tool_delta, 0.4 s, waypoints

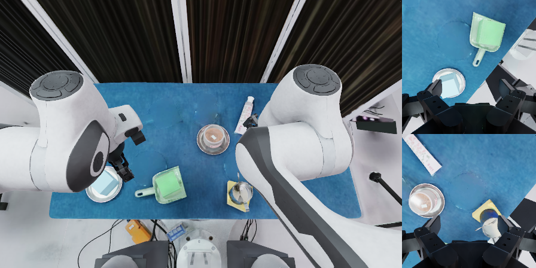R 174 593 207, -1 100 1, 56 1 -83, 85. L -214 585 158, -4 100 -8, 57 -5 -82, 85. Camera 845, 1 92 39, 100 -1 0

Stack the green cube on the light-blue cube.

R491445560499500441500 L536521555490494438500
